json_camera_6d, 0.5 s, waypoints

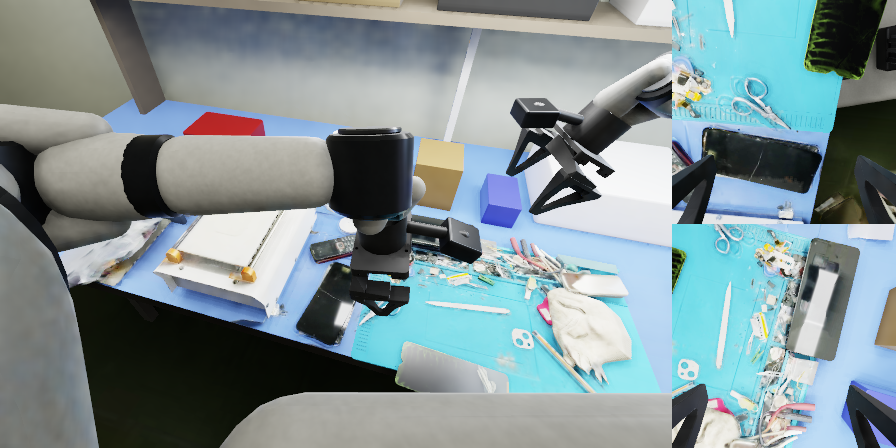R 287 -55 503, -45 63 63, 1 -70 71, 89. L 67 79 459, 13 71 70, -18 71 -68, 89. Base. Camera 511, 0 -70 -71
{"right": {"position": [0.287, -0.055, 0.503], "rotation": [-0.892, -0.325, -0.314, 0.006, -0.703, 0.711], "gripper": 0.089}, "left": {"position": [0.067, 0.079, 0.459], "rotation": [0.976, 0.036, -0.216, -0.178, 0.707, -0.685], "gripper": 0.089}, "base": [0.000, 0.000, 0.000]}

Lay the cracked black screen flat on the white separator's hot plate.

{"right": {"position": [0.287, -0.055, 0.503], "rotation": [-0.892, -0.325, -0.314, 0.005, -0.702, 0.712], "gripper": 0.089}, "left": {"position": [0.170, 0.173, 0.446], "rotation": [0.946, 0.227, -0.233, -0.325, 0.687, -0.650], "gripper": 0.089}, "base": [0.000, 0.000, 0.000]}
